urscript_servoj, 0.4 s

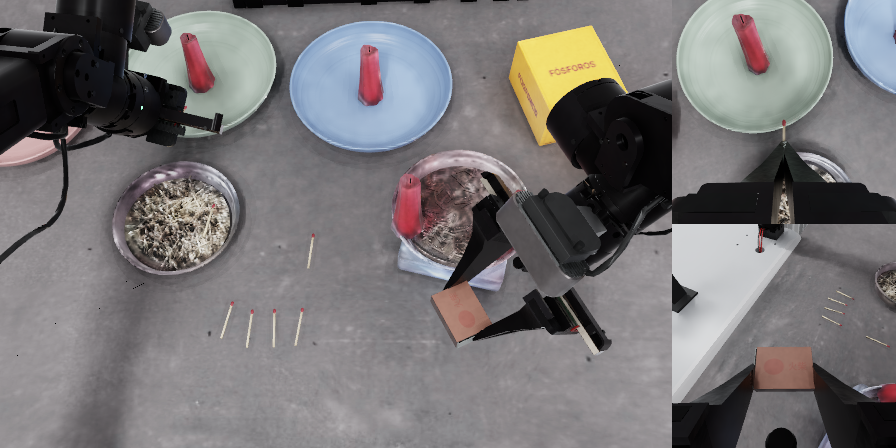R joints 20 95 63 -61 -48 -96, 213 -86 125, -32 69 -65, 91 42 0, 48. L joints -9 108 76 -30 4 7, 446 215 90, 45 -15 -88, -30 -95 1, 1. Camera -6 -4 705, 46 6 -88, 1 -100 -6
servoj([0.3523, 1.6663, 1.1075, -1.0684, -0.8378, -1.6732]) # right
rq_move(115) # right
servoj([-0.1544, 1.8771, 1.3334, -0.5256, 0.0629, 0.1216]) # left
rq_move(253) # left

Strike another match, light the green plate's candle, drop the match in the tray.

rq_move(135) # right
servoj([-0.2217, 1.7247, 1.0813, -0.4040, -0.0047, 0.0240]) # left
rq_move(255) # left
